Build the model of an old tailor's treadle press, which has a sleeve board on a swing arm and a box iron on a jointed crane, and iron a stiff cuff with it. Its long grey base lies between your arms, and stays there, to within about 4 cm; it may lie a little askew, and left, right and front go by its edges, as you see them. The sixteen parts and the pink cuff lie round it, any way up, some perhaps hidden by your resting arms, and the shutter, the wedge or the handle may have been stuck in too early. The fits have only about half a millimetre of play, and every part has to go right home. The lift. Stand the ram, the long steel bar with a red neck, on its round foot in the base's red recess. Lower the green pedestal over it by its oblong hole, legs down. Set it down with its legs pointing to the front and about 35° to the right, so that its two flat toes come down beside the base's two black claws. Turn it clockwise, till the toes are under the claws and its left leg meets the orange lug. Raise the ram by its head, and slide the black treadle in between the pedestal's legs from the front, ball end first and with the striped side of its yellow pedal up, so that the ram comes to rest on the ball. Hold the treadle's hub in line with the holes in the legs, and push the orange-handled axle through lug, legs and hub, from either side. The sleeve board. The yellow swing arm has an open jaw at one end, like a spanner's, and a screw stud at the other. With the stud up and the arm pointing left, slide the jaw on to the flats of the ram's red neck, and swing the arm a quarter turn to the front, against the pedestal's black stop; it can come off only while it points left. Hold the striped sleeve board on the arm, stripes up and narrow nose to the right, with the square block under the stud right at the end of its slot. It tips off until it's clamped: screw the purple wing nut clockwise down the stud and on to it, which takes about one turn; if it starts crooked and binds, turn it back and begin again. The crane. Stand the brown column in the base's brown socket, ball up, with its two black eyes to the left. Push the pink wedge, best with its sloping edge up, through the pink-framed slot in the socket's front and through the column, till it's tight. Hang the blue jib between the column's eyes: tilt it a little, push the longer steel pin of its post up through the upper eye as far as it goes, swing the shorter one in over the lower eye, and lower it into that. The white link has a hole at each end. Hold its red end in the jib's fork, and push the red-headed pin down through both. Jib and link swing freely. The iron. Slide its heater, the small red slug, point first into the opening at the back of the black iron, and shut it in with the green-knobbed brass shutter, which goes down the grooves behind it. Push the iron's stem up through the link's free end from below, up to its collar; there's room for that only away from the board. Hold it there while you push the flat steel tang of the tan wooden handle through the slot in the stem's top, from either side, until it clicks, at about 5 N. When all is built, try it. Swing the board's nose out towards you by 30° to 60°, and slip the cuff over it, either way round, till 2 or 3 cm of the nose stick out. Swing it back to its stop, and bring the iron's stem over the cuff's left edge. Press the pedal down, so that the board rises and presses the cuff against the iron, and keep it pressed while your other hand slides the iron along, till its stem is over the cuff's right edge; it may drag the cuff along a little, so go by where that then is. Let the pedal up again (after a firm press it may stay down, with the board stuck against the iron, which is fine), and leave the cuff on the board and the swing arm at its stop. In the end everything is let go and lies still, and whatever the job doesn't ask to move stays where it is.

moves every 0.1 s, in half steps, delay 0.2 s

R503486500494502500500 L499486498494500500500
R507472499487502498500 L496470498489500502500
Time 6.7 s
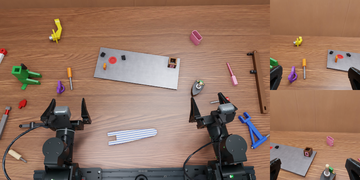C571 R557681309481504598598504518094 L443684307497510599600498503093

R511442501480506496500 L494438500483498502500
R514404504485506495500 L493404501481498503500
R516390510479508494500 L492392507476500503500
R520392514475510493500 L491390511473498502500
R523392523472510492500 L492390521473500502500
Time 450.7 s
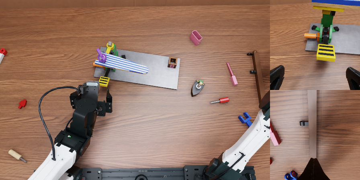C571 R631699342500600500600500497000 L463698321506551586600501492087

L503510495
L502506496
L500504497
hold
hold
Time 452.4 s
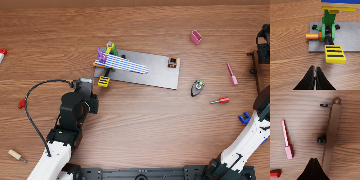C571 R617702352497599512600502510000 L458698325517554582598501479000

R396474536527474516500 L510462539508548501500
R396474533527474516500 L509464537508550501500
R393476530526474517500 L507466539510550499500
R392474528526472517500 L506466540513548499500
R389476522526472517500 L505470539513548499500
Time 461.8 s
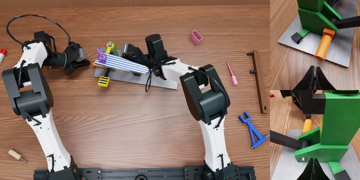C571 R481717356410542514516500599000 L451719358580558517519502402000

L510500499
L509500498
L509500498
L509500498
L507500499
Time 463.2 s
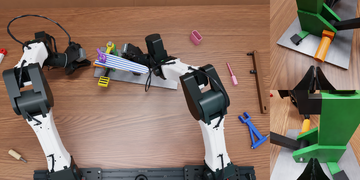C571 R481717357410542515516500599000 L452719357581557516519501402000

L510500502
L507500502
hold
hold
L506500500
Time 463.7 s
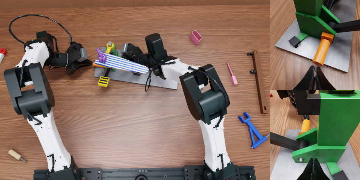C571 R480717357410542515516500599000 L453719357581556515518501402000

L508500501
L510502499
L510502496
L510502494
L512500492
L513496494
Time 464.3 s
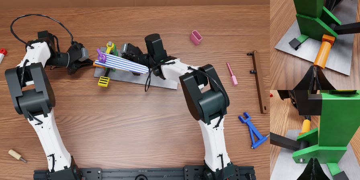C571 R480717357410542515516500599000 L455719358581556516518501402000

L516494494
L514490495
L516488494
L516486494
L516484494
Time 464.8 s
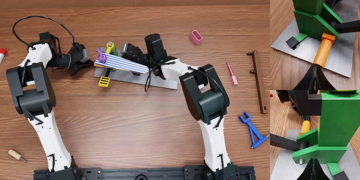C571 R480717357410542515516500599000 L455721357581556516519500402000

L516484494
L516484494
L516484494
L516484494
L516484494
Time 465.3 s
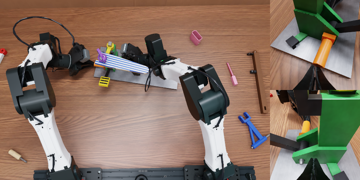C571 R480717357410542515516500599000 L455721357581556516520499402000

L500500500500500500500
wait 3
R519494497 L484492500
R534486494 L469484501503502503500
R550480491 L459474502504502505500
R563468490 L453472507510502505500
R568442507508502503500 L453462504511502504500
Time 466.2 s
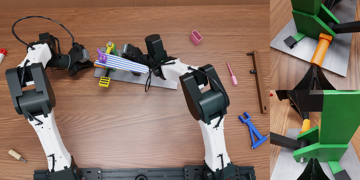C571 R482720355411544514517503599000 L455719356581556513519496402000

R564426521514504504500 L455452500511500504500
R561420537518512503500 L466438495513498502500
R559424546520518501500 L478420490515498502500
R552430547518520500500 L485412489517498501500
R564420558517530498500 L493400477513498497500
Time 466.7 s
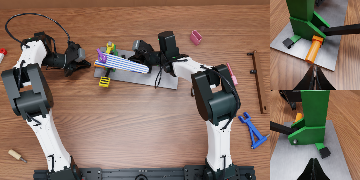C571 R494713361412543521523499597000 L453712353582556511517496401000

R578406570516538497500 L498398467509496495500
R594386571514544495500 L499400466509496495500
R603374569513548494500 L499400469510496494500
R596374552509544495500 L496422477509496495500
R587378536507540496500 L494446484507496496500
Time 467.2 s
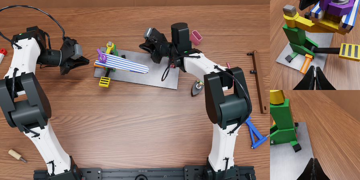C571 R505704371420545539541493591000 L455695348584553513517498401000

R579388524506536498500 L491460487506496498500
R581396511502536496500 L491468487
R585400500499536496500 L491468489
R584400496499534496500 L489468491
R585404484499534496500 L489476494
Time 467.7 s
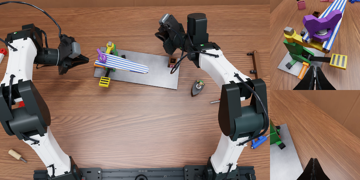C571 R522690374434552555562495578000 L457686344585551515517500401000

R585412476498534494500 L489482496
R581418471496532495500 L487484498
R582430463493532495500 L487486498
R582440457492532494500 L487486498
R580446454493532495500 L487486498
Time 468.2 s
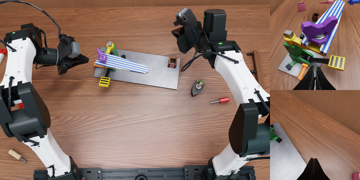C571 R534680369447559561574498567000 L457685344585551515517500401000

R579452447492532494500 L487486498
R579462439488532495500 L487486498
R579474436486532493500 L487488498
R578482434488532495500 L492492499
R577486430485532495500 L492498499
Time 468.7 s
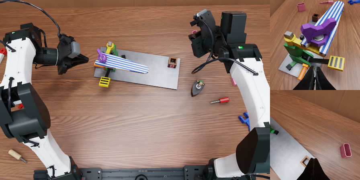C571 R549673359462568562586502551000 L457683344585551515517502401000

R574488430485530495500 L492500499
R571488430486530493500 L493500501
R570492425486532493500 L492500499
R569494424486532493500 L492500499
R568496422486532493500 L492500499
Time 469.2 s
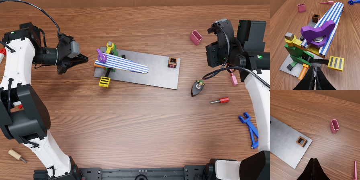C571 R562671345475577559594504534000 L457683344585551516517502401000

R566498421486532493500 L493500501
R562500422486532493500 L493500501
R559500425486532493500 L494500500
R553502427486532493500 L494500500
R547504435488528495500 L494500500
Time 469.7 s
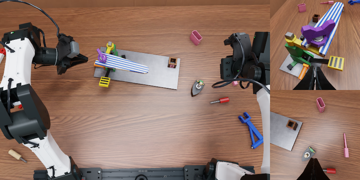C571 R573671332489584553599504515000 L457683344585551516517502402000

R541504443490524495500 L494500500
R535504448493518495500 L496500501
R529504454495514497500 L496500501
R523504459496512498500
R519504464496510498500
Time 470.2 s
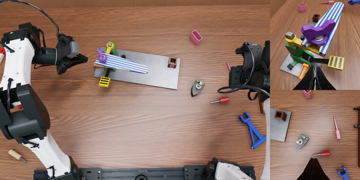C571 R579671323497587548600502502000 L456683344585551516518502402000

R515504466495510497500
R515504466495510497500
R516504467496510498500
R518504466496510498500
R513504470496508498500
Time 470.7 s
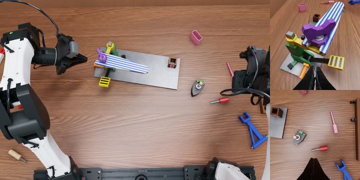C571 R581671319499589547600502498000 L456683344585551516518502402000

R510504475497506497500
R508502479499506498500
R507504481
R507502481
R507502481
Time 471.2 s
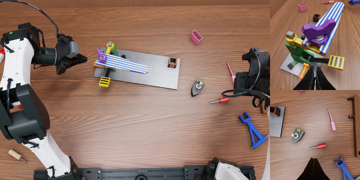C571 R582671318500589546600502496000 L456683344585551516518502402000

R505502482
R507502481
R507502481
R505502482
R505502482
R505502482
R505502482
R505502482
R505502485
R504502489
R502504493
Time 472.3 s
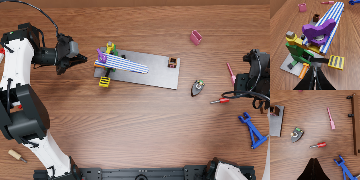C571 R583671316501589546600501495000 L456683344585551516518502402000

R502504496
R502502496
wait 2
R512512505499500498540 L511504501
R526522514500500500540 L521508500
R542536527496500498534 L529510496
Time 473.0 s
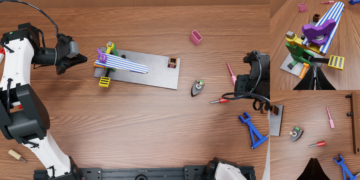C571 R583671316502589545600501494018 L456683344585551516518502402000

R552550535490496498512 L536510492
R554560538483494499505 L537506491
R556560536480492499500 L532504491495502497500
R550546536483492496500 L525502492
R555532545486492493500 L522502494
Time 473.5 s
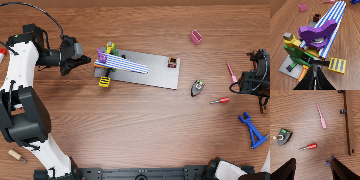C571 R594682320503593536599501490051 L460684343584551517519502402000

R563524551488492492500 L522502494
R566528548485492492500 L523500493
R565536544480492496500 L522500492
R565538541478492496500 L522502492
R564536542480492496500 L520502493
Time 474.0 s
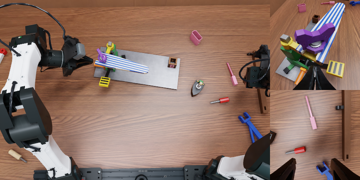C571 R605692326502597522600499491051 L461685343585551517519501402000

R567540543482490497500 L519502494
R568540544483490499500 L516502497
R565540541484492500500 L516502497
R558538539487492501500 L513502497
R552534535492492499500 L513502497
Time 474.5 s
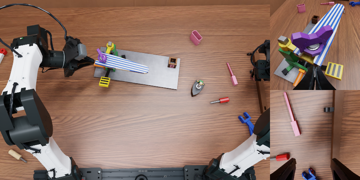C571 R617701333500600507600500493051 L462685342585550517520501402000

R546528534493492498500 L513502497
R535522525494492500500 L513502497
R530520522499494498500 L513502497
R527518519 L511502498
R526516520 L509500498
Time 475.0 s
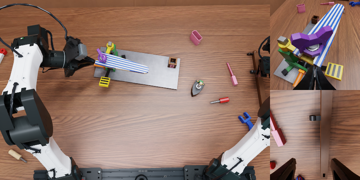C571 R624707338499600501600501495051 L463685342585550517519501402000

R523516520499494498500 L504500499
R517514517
R517516517
R519516515
R520516514
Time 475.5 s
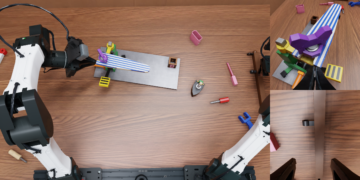C571 R627709340500600501600500496051 L464685342585550516519501402000

R516514512
R512510511
R509508511
R508508509
R508508509
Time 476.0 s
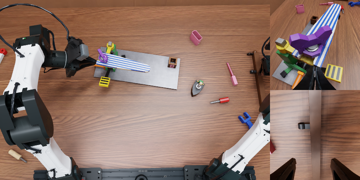C571 R629710340500600501600500496051 L464685342585550516518501402000

R508508509
R508508509
R508508509
R508510509
R508510509
R505508506
R505504506
R505504506
R505504506
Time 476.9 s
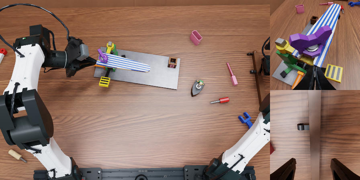C571 R629711341500600501600500497051 L464685342585550516518501402000

R505504506
R505504506
R505504506
R505502506
R505504506
R505504506
R505504506
R505504506
R505504506
R504504505
R503502503
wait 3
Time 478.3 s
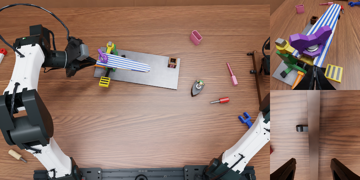C571 R630711341500600501600500498051 L464685342585550516518501402000

hold
L504500499
L510502496
L509502495
L505502496
hold
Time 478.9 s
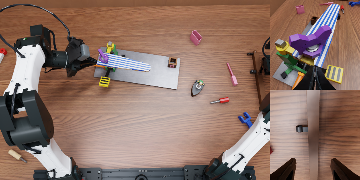C571 R630711341500600501600500498051 L465685342585550516518502402000

hold
hold
L482494500
L462486499501498502500
L449480502
L438478509510500502500
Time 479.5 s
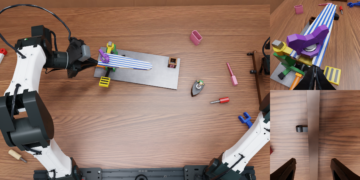C571 R630711341500600501600500498051 L465684340585550515518499402000

L444484506507492505500
L449496505502482509500
L455500491492470509500
L457496479484462512500
L457492472478456511500
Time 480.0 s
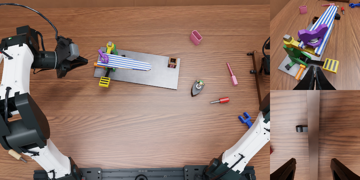C571 R630711341500600501600500498051 L456680340583551523525502403000

L454498471474452512500
L452506473471450512500
L451508474470448511500
L449508473470446511500
L448508474471446512500
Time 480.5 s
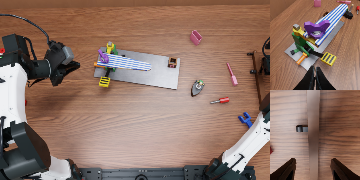C571 R630711341500600501600500498051 L451676334571558539549497413000

L446508475471446512500
L444510475472446514500
L444510475474444512500
L441510475475444514500
L441508475475444514500
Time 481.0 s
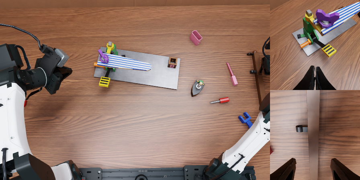C571 R630711341500600501600500498051 L445674328554568550573491432000

L439510473475444514500
L439512473475442514500
L438512469472442514500
L440512468472442514500
L438510469473442515500
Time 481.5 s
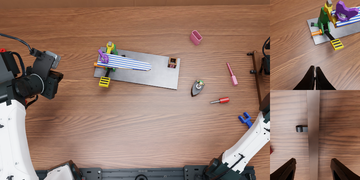C571 R630711341500600501600500498051 L438671323534576556590491458000

L437504470476442515500
L441502472479446516500
L452498481483458514500
L456494486486464515500
L458490489489466515500
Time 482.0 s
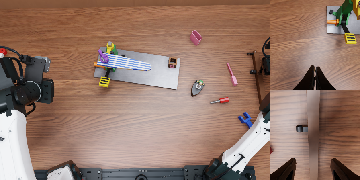C571 R630711341500600501600500498051 L431673316514584552599492488000

L460486490490468516500
L462484490492472515500
L464484492493474514500
L464484492493476514500
L465484491493478514500
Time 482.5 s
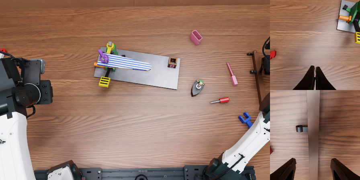C571 R630711341500600501600500498051 L428673313503588547600495503000

L469484495495482512500
L473486500498488513500
L477486501499492511500
L479488503498494510500
L481488503498494510500
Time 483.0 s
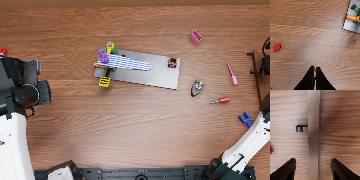C571 R630711341500600501600500498051 L426672312498589545599497510000

L481488503498494510500
L481488503498494510500
L481488503498494510500
L481488503498494510500
L479488503499494508500
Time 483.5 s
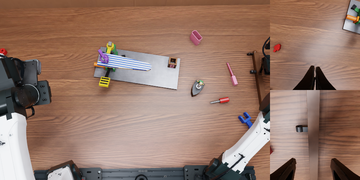C571 R630711341500600501600500498051 L426672312498589545599497510000

L479488503499496508500
L479488503498496510500
L479488503498494510500
L479488503498494510500
L479490503498494510500
L479490503498494510500
L479490503498494510500
L479490503498494510500
L479490503498494510500
L483494502498496507500
L487500501497498505500
L493504501
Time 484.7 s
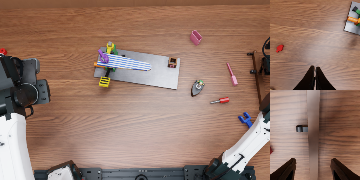C571 R630711341500600501600500498051 L425670312496589546599499512000

L493504501
L496504501
L496502501
L496502501
R495474494504508499519 L497502503
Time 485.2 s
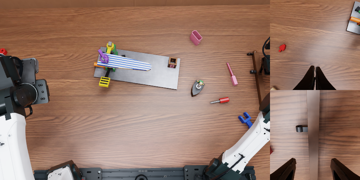C571 R630711341500600501600500498051 L424670312494589546599501512000

R489446488511516498519 L497502503
R483412480517526495509 L496504501
R478378474526536493500 L496504501
R475358474530540492500 L497504503
R472360471532544494500 L497504503
